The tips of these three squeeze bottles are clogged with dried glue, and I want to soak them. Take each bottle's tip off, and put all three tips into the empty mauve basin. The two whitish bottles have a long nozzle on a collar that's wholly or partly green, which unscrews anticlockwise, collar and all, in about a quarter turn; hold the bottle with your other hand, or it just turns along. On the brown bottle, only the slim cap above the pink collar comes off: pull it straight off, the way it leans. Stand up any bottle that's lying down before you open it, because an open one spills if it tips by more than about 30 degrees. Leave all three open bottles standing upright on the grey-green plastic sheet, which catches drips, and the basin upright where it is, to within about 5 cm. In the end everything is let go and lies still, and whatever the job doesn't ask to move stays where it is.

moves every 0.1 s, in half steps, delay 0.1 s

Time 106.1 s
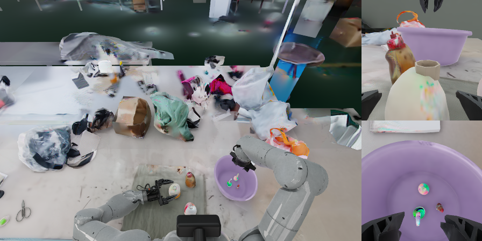C548 R585748380515598515572500430044e589632313 L491779363596508527528500404078e403714297

hold
L491488499
L480476497
L463458492
L453446490
L445436489
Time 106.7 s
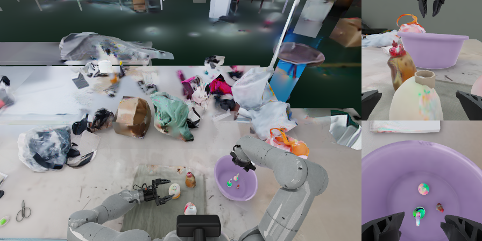C548 R585748380515598515572500430044e589632313 L484771360596508527527500404078e399708293

L442430488
L449438489
L460450491
L482472496
